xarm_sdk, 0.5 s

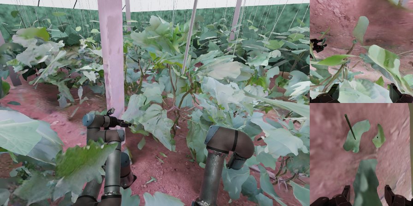R 568 -11 36, 47 53 -71, 15 74 66, 63. L 149 435 420, 86 -17 -48, 13 98 -11, 88. Camera -542 -281 1079, 74 50 -45, 56 -83 0
right.set_servo_cartesian([567.8, -10.7, 36.4, 137.0, 15.3, 154.6])
right.set_gripper_position(608)
left.set_servo_cartesian([149.1, 434.7, 419.7, -166.9, 60.2, -176.3])
left.set_gripper_position(850)

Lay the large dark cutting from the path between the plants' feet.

right.set_servo_cartesian([570.1, -10.3, 29.6, 137.0, 15.3, 154.6])
right.set_gripper_position(606)
